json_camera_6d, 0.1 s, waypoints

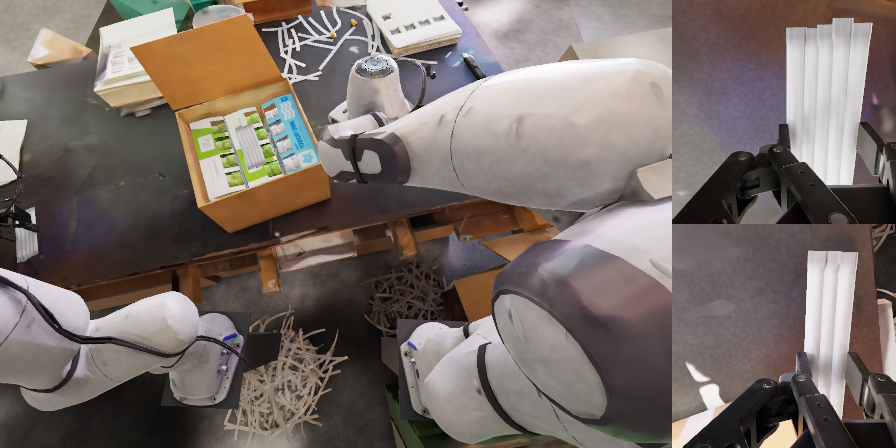R 67 -134 774, 2 35 94, -2 94 -35, 31. L -830 23 750, 4 35 94, -90 42 -12, 52. Camera 825, -4 -35 -94
{"right": {"position": [0.067, -0.134, 0.774], "rotation": [1.000, 0.012, -0.021, -0.019, 0.938, -0.346], "gripper": 0.031}, "left": {"position": [-0.830, 0.023, 0.750], "rotation": [0.440, 0.836, -0.328, -0.897, 0.424, -0.123], "gripper": 0.052}}

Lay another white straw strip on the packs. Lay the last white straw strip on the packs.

{"right": {"position": [0.066, -0.163, 0.763], "rotation": [0.983, 0.159, -0.095, -0.182, 0.922, -0.342], "gripper": 0.019}, "left": {"position": [-0.775, 0.004, 0.732], "rotation": [0.471, 0.819, -0.327, -0.881, 0.453, -0.136], "gripper": 0.039}}
